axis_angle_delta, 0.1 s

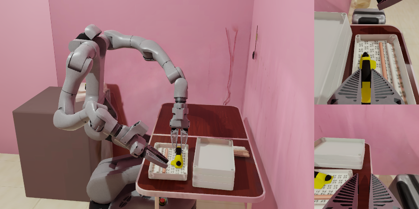R 435 -524 125, 82 1 -58, 0 -100 -1, 31. L 488 -296 67, 0 -50 -87, -100 1 0, 25. Camera 530 -1766 849, -10 93 -34, 99 10 0

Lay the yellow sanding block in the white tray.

right position: 0.0 0.0 0.0; rotation: 0.42 -0.32 0.85 0.1; gripper: 3.2
left gripper: 5.4
